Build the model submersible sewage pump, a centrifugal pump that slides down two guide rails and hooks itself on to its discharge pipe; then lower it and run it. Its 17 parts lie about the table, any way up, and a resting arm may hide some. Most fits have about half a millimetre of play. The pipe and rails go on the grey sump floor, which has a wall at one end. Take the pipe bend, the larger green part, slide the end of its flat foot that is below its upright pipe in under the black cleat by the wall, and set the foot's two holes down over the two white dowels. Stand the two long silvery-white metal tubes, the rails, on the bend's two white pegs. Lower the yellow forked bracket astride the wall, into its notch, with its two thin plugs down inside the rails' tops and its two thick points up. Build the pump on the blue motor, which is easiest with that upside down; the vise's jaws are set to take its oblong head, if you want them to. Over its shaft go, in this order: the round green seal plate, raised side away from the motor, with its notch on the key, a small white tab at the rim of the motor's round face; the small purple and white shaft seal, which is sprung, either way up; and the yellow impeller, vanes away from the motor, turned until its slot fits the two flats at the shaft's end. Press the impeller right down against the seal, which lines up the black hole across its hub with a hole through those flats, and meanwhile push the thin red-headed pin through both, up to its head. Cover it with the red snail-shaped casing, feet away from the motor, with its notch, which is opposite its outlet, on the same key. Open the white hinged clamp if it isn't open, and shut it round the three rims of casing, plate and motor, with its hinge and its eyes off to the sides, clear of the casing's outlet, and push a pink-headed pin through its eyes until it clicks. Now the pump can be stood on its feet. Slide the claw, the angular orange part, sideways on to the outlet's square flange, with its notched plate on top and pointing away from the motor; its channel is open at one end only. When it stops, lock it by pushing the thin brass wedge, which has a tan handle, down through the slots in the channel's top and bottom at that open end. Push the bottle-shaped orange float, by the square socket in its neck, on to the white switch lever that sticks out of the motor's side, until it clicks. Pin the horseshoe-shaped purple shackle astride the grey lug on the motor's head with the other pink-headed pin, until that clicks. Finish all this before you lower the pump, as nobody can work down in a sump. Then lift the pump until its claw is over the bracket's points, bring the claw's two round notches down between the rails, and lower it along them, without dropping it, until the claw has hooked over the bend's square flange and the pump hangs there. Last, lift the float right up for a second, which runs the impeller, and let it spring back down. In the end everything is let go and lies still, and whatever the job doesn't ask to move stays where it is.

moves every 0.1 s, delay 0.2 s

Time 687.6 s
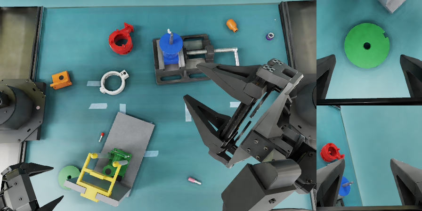C577 R510575276428527564523422558054 L427656231545587521544499410077

hold
L503509502
L505517503
L507519504
L506514503
L504509501
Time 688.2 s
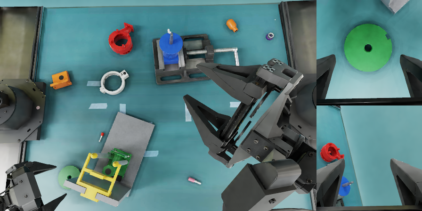C577 R510575276428527564523422558054 L428660232545587521545499410077

L503508501
L503507501
L503507501
L503506501
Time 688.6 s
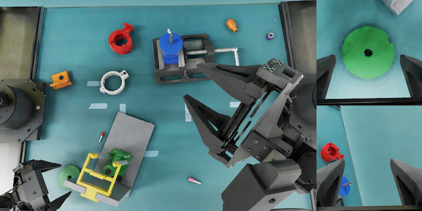C577 R510575276428527564523422558054 L429664232545587521544499410077

L503506501
L503507501
L503508501
L503507501
